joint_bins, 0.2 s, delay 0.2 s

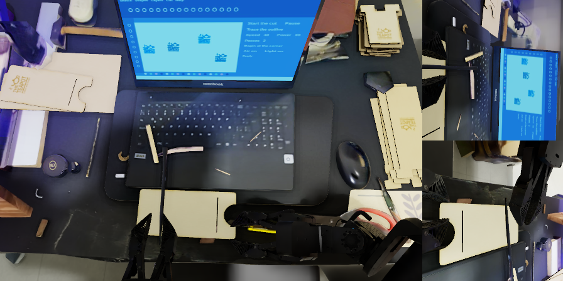R joints 15 -33 41 -100 17 3 40, 147 17 38, -1 77 -64, 100 2 0, 25. L joints 11 36 -82 -72 12 -53 76, 165 175 76, 95 3 -31, 3 -100 0, 24. Camera 153 30 716, 27 7 -96, 6 -100 -6

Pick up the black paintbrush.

128 128 128 128 128 128 128 50 128 124 129 137 130 123 124 54
